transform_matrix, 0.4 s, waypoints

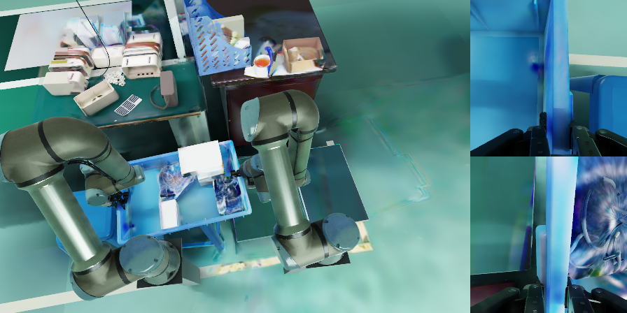R 399 -33 -192, 26 28 -93, -12 96 25, 22. L 300 548 -196, -26 -4 -96, -12 99 -1, 23. Camera -151 20 1089, 45 -3 -89, -11 -99 -2
right matrix: -0.959 -0.119 0.257 0.399 -0.045 0.960 0.276 -0.033 -0.280 0.254 -0.926 -0.192; gripper: 0.022
left matrix: -0.958 -0.115 -0.263 0.300 -0.110 0.993 -0.036 0.548 0.265 -0.005 -0.964 -0.196; gripper: 0.023

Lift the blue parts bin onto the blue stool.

right matrix: -0.959 -0.109 0.260 0.392 -0.035 0.961 0.274 0.021 -0.280 0.253 -0.926 -0.234; gripper: 0.000
left matrix: -0.957 -0.115 -0.265 0.297 -0.110 0.993 -0.033 0.603 0.267 -0.002 -0.964 -0.239; gripper: 0.000
